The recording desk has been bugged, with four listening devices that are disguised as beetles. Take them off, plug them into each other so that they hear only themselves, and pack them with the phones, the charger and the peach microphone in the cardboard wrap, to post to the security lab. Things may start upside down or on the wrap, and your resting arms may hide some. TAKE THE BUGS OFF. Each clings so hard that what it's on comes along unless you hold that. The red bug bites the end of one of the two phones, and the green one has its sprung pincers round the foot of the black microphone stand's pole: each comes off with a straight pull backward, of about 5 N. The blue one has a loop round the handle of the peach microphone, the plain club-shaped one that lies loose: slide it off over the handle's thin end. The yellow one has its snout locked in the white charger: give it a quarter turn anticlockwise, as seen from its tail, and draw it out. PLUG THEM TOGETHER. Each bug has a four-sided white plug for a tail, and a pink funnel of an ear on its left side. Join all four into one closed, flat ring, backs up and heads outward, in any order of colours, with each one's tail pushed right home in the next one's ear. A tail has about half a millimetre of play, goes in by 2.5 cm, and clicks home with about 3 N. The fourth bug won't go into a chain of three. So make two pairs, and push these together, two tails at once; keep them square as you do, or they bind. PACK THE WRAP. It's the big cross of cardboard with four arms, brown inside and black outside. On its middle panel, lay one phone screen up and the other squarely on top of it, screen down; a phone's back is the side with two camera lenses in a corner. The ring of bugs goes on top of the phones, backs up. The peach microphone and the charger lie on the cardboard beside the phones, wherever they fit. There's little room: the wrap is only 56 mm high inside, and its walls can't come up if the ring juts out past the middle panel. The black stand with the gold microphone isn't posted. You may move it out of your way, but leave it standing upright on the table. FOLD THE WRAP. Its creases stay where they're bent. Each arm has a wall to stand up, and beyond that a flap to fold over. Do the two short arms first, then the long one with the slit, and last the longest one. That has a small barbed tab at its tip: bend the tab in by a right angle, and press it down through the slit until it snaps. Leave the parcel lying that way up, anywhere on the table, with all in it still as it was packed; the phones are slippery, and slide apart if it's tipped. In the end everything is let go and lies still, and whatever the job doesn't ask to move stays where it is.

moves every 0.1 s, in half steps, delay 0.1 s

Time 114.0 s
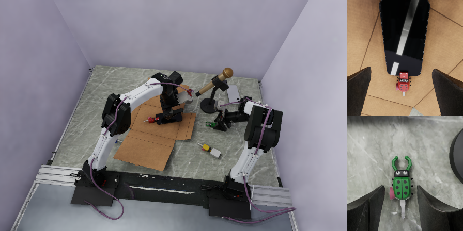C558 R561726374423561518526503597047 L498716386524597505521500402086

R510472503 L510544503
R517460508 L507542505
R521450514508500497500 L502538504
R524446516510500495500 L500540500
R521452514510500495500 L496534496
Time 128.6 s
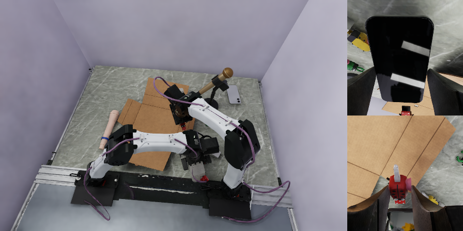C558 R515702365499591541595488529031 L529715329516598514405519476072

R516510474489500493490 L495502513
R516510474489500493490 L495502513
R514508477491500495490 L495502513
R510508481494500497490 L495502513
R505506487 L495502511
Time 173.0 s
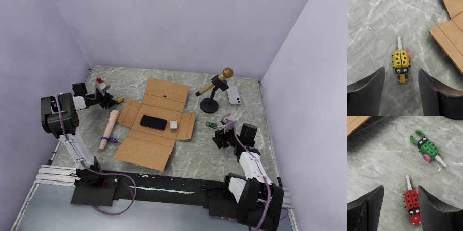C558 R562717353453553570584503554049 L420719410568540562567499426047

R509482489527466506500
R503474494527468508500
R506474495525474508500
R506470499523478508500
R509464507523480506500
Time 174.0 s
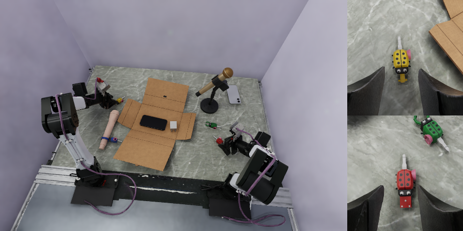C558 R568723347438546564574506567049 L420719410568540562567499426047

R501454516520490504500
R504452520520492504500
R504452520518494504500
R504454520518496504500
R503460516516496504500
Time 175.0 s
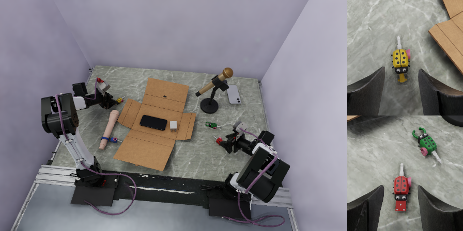C558 R568718349434538565571502570049 L420719410568540561567499426047

hold
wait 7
R500518504 L505512506500490500500
R499530506500502496500 L509520511502482500500
R499538506 L511524513504478500500
R492544503 L510516523506482501500
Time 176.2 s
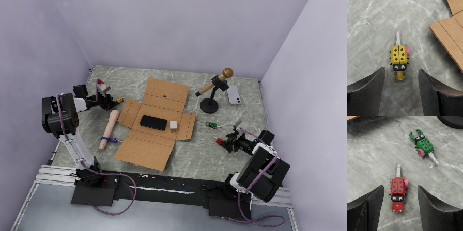C558 R569718350435537566571500570049 L420722409565542563571497429047

R490542503 L505508530508488501500
R490538503 L499508530508492501500
R492536503 L500518524504496500500
R494536503 L504526518
R492538501494502497500 L507526515
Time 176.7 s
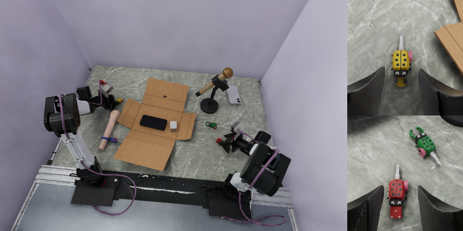C558 R568722351435536567571499570049 L421724411561540568574500433047

R494534499494502497500 L508520517
R494528497494502497500 L505512516
R497524494496502496500 L503510514
R497522492494502499500 L503508512
R495524490494502499500 L501508512
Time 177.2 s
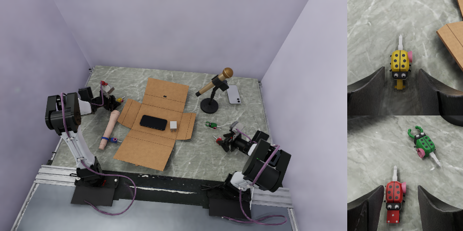C558 R567724353435536567571498570049 L422725412561541568574500433047

R495524488492502499500 L501508512
R495520490494502499500 L501508510
R497512494 L501502510
R500504500 L501494510
L499492508
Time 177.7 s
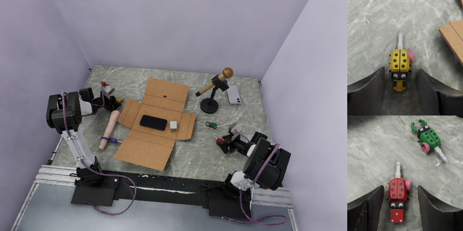C558 R567727351436539566572500569049 L422727412561541568575499433047

L499494506
L498496504
hold
hold
hold
R500500498500498500460 L498500500500498500460
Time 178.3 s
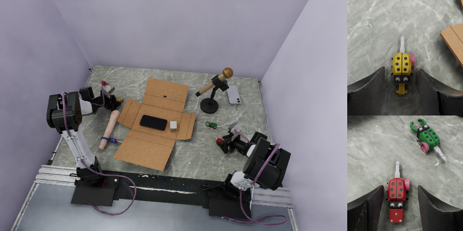C558 R567727352436539566572500569049 L422727413561540568575500433047

R500500498500498500460 L498500498500498500460
R500500498500498500462 L500500498500500500464
R500500498500500502471 L500504496498500500475
R500500498500500502471 L500504496498500500475
R500500498500500502471 L500504496498500500475
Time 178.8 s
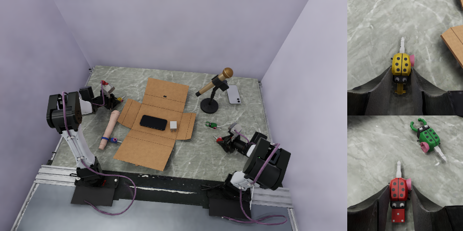C558 R567727352436539566572500569031 L422726414561539569575500434026

R498480498 L500484496
R496462498 L500464496
R496446500 L502448496
R501432508 L504432496
R489436515506500497490 L514414499510500503490
R471448517506500497490 L524408496516502502490
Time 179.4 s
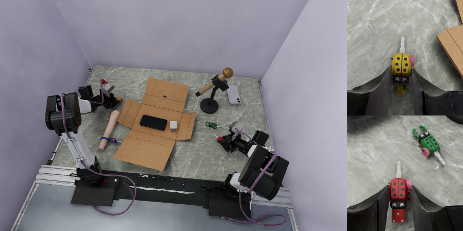C558 R566721351436539566572500570031 L422723413561541568575498434026

R449456517506500499490 L543406486518502502490
R442460522506504499490 L554412473518502502490
R442462526508508499490 L559422462516502500490
R441458532510512499490 L561426460516500499490
R441454538510514501490 L561430462516500499490
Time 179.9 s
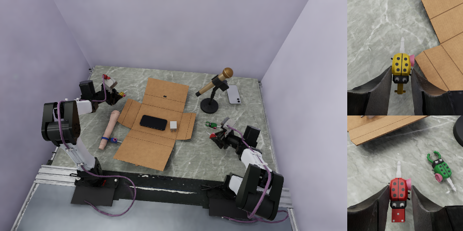C558 R554714352432538562567497575031 L431708410561536570574507433026

R439452540512516503490 L563434460516498497490
R463460538510518503490 L547448469514498497490
R463460538511520505490 L549456467512498497490
R457458538511520507490 L553462465510498495490
R441452540513516507490 L564466456508498495490
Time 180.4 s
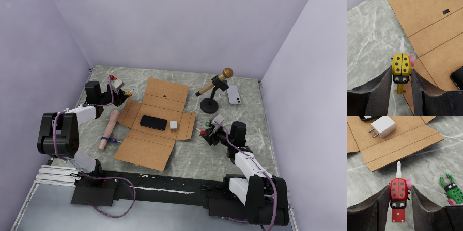C558 R541711354431538562566497575031 L442699404562531571573510432026

R451452537513514507490 L555468465508498495490
R456450544513518507490 L553468467507496493490
R451442553515520509490 L553474465505496493490
R435430558517518510490 L564480456501496492490
R445428555519514510490 L553478463503498494490
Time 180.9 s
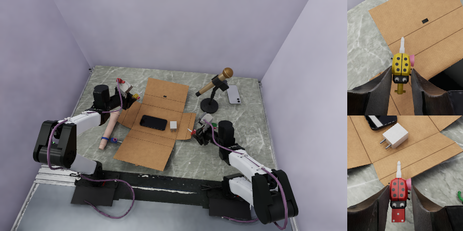C558 R529711354432541560566499575031 L455696396564530571572510431026

R445428559519518510490 L551484467499496494490
R439432560517518510490 L551498467496494496490
R425436561515516511490 L563508460492494497490
R437436552515514513490 L551510463494496497490
R445442555515516513490 L541522468490494499490
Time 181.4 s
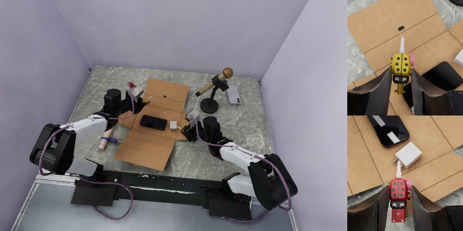C558 R515710357432544558565500576031 L469695388567531568569507428026

R449444553515516513490 L534530473488492501490
R443448552513514511490 L540536472486492503490
R450448547513512513490 L536538473486494503490
R456446548515514513490 L522542482486494505490
R464446550515514513490 L513536489488492505490
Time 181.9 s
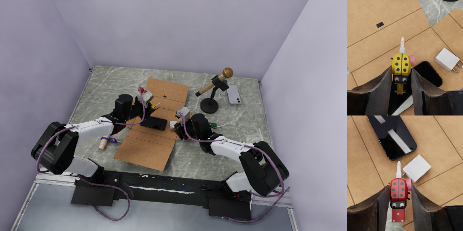C558 R507711360434547558566500575031 L479699382566536566569503428026

R462448550515514513490 L511530491492494505490
R466446545515512515490 L511522493494496503490
R472446545515512515490 L513512491
R476444544515510515490 L511504493
R474440545518510516490 L513500491
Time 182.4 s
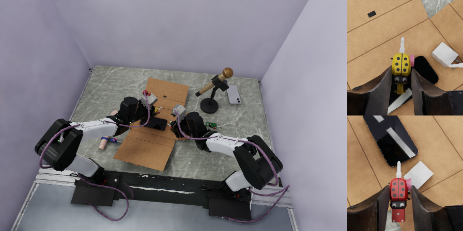C558 R503712362435549558567500574031 L481704380563542565571502429026

R474440545518510516490 L513500489
R474442543518510516490 L513500489
R476440542518508516490 L509500491
R478438540518508516490 L504500496
R479436538518508516490
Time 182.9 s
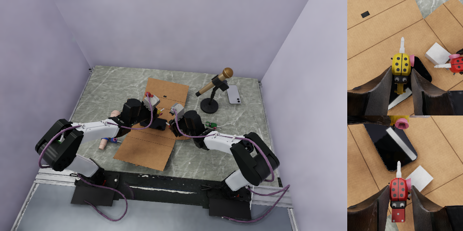C558 R502712364436549559567500574031 L484705378564542565571502429026

R481438536518508516490
R483442534518508516490
R485444532517508514490
R485446530515508515490
R488456523513506511490
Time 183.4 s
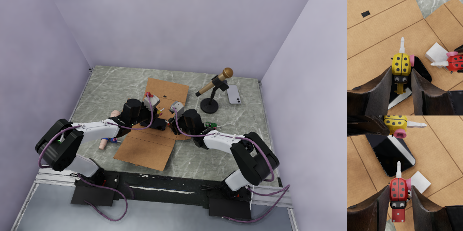C558 R500709366435546561568500573031 L483705378563542565571502430026

R491470515511504509490
R497484506507502505490 L502496500
R500494500 L502494500
L502496500
R503506494
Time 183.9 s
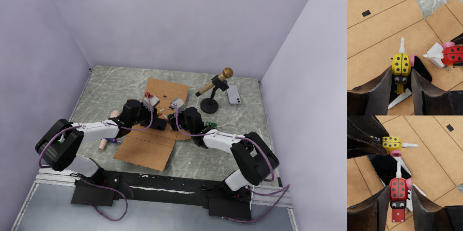C558 R499704369435539565570499571031 L483705378563541566572502430026

R503506494
R503506494
R503506494
R503506494
R503506494
R504506496
R504506496
R504508496
R504508496
R502506498
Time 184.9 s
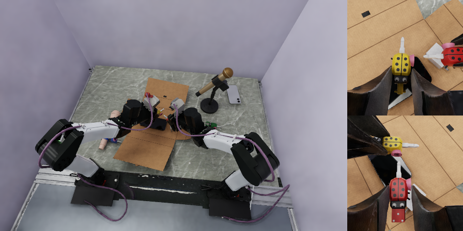C558 R499704369435539565570499571031 L484705378563541566572502430026

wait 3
L504496498496498496490
L510494495493496491490
L510494495493496491490
L512492495493494489490
L514490497493494487490
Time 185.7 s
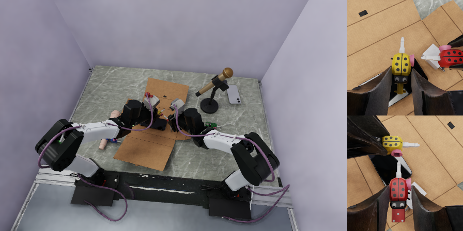C558 R499705369435540565570499571031 L485705377564541565572498431026

L512490499495494488490
L508490501497496490490
L504492504499496494490
L503492506
L503492506
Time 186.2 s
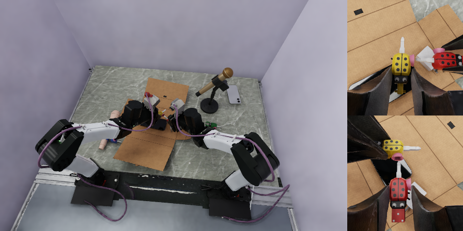C558 R499705368435540565570499571031 L486704376564541565573492433026

L502494504
L502494504
L502494504
L502496504
hold
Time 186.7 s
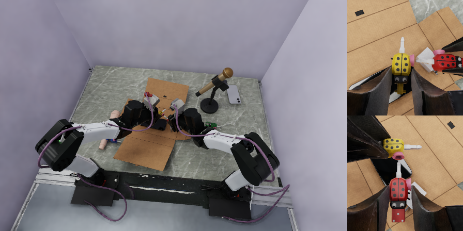C558 R499705368435540565570499571031 L486704377564540566574492433026

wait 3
L502500500
L502504500
L504506498
L504508498
L502510498
L500512498
L498514496
